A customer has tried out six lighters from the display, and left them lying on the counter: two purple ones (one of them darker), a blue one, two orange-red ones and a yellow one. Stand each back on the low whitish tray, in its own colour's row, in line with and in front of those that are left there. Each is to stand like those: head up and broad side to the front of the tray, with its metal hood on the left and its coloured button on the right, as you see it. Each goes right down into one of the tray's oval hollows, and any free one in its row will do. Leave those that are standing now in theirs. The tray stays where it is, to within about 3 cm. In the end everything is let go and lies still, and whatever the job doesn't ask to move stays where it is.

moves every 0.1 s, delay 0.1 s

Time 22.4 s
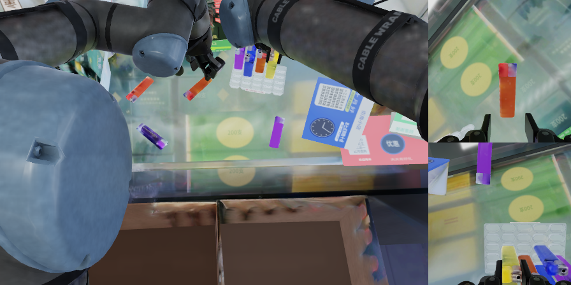C562 R536666392500600500401500517023 L496676390512598513425500566040

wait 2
L501503500
R500500500499499500490 L501508501
R500501501498498500490 L502516501
R500501502498497501490 L502524501
R501502503498497501490 L502529501
R501503503 L502531499
R502504503 L502526499
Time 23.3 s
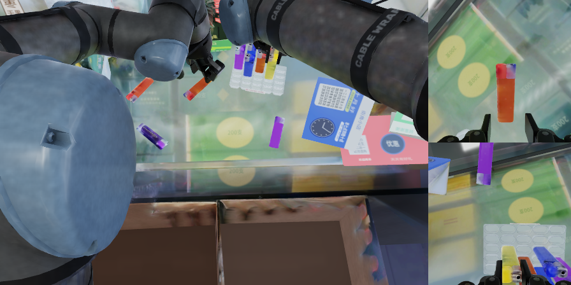C562 R535667392499600498401499515023 L496681391512598513425500566040

R501505503 L501520498
R501505503 L501514498
R501505503 L501510498
R501505503 L501506498
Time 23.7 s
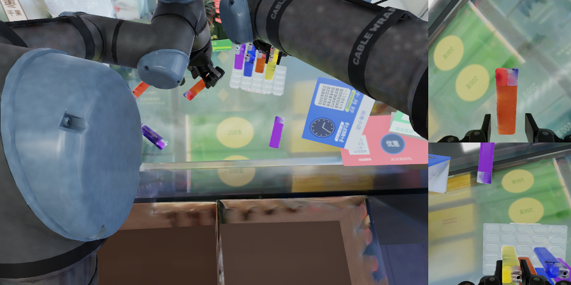C562 R535668393499600498401499514023 L496685391512598513425500566040

R501504502 L501504498
R501502502 L501503498
L501502498
L501502498
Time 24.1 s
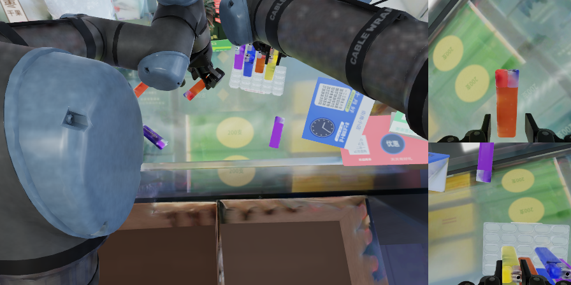C562 R535669393499600498401499514023 L496686391512598513425500566040

hold
hold
hold
hold
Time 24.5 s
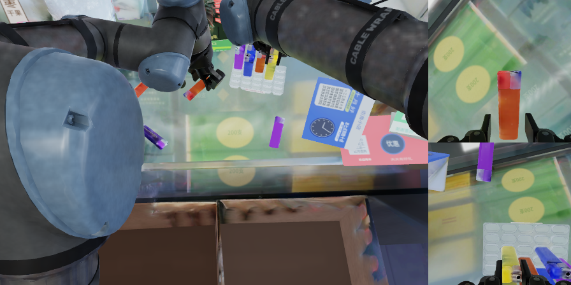C562 R536669393499600498401499514023 L497686390512598513425500567040

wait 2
R500501499 L500499501500500500460
R500502499 L500499501500500500460
R500503499 L500499501500500500460
R500504499
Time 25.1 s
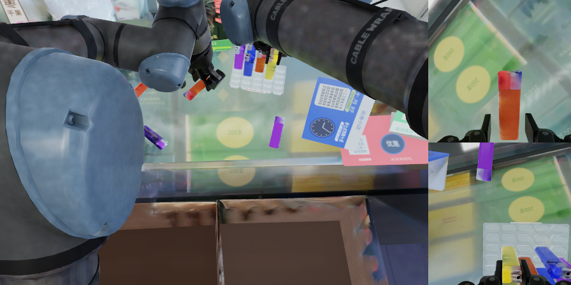C562 R536669393499600498401499514023 L497686390512598513425500567028

R500503500500500500514 L500499501500500500473
R500503500500500500511 L500500501500500500480
R500497500500500500511 L500492500500499500480
R500491499500500500511 L500483500500499500480
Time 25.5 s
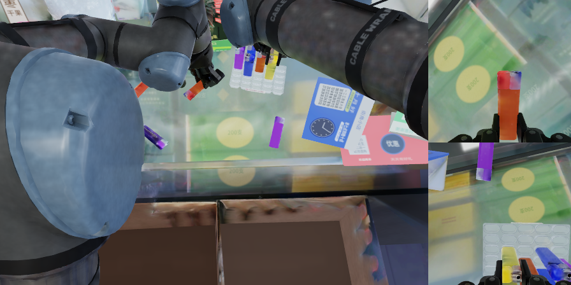C562 R536670394499600498401499514024 L497686390512598513425500567021

R497474497501496501508 L501464498497492497490
R495457495502492503500 L502446497494485494490
R488438490506483508500 L504431493487471489490
R482426485509474513500 L505421491482458485490
